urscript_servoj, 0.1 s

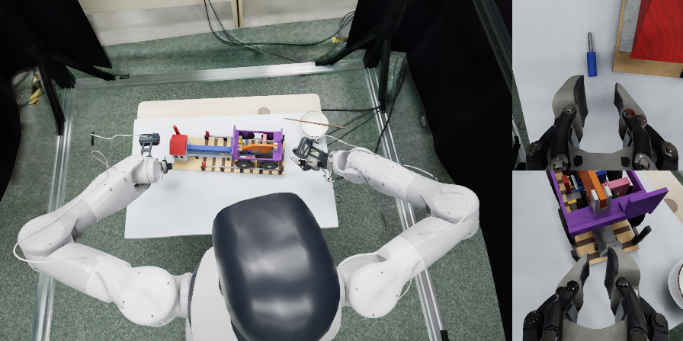R joints 19 -31 -56 -102 -15 -19 -8, 452 -148 123, 39 77 -51, 90 -44 2, 18. L joints 8 -25 21 -101 -14 30 -31, 460 339 71, 42 -3 -91, 1 -100 3, 32. Camera 9 16 1235, 33 -2 -94, -5 -100 0
servoj([0.3347, -0.5472, -0.9712, -1.7842, -0.2695, -0.3250, -0.1348]) # right
rq_move(219) # right
servoj([0.1473, -0.4319, 0.3697, -1.7710, -0.2417, 0.5253, -0.5471]) # left
rq_move(191) # left

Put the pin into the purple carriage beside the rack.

servoj([0.1990, -0.4509, 0.3273, -1.7237, -0.2837, 0.5619, -0.5445]) # left
rq_move(190) # left
